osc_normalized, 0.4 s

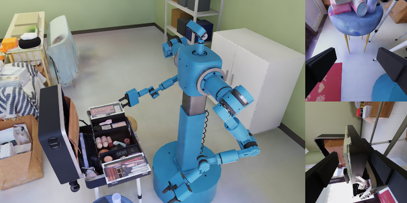R 428 -439 147, 94 30 -14, -13 -5 -99, 60. L 331 409 14, 74 -1 -67, -2 -100 0, 72. Base. Camera 663 1198 1284, -24 -79 -56, -96 30 0

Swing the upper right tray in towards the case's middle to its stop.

[0.022, 0.000, -0.006, 0.000, 0.000, 0.000, -0.56, 0.000, 0.000, 0.000, 0.000, 0.000, 0.000, -1.00, 0.000, 0.000, 0.000]
